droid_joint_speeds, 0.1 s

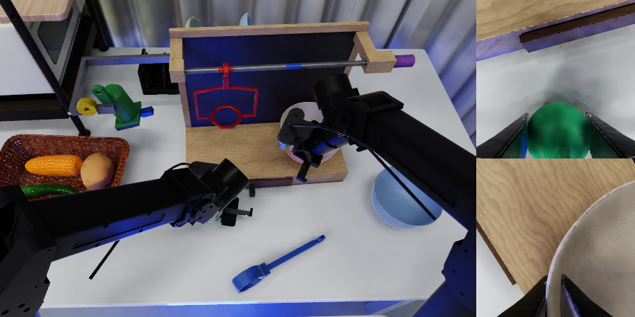R joints 16 101 80 -45 -8 -46, 396 -164 112, 33 25 -91, 87 -46 19, 7. L joints -48 109 70 -33 -15 -35, 301 25 23, 38 -7 -92, -18 -98 0, 38. Camera -4 -4 699, 55 -4 -84, -3 -100 3

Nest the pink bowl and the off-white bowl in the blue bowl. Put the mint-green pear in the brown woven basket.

[0.00, -0.01, 0.02, -0.02, 0.00, 0.00, 1.00, 0.00, -0.16, 0.17, -0.36, 0.00, 0.00, 0.70]
